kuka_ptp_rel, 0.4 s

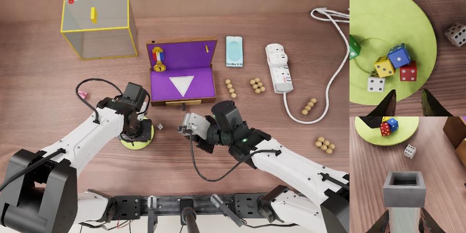R joints 33 81 30 -1 -26 -29, 228 -14 76, 23 66 -72, 94 -34 -1, 22. L joints -21 91 48 -46 8 -17, 227 145 48, -4 -13 -99, -4 -99 13, 24. Camera 63 33 785, 30 0 -95, -1 -100 -1

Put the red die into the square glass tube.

R: GRIP(11.3)
L: PTP_REL {A1 0.06, A2 0.08, A3 0.03, A4 -0.03, A5 0.00, A6 0.07}
L: GRIP(24.2)
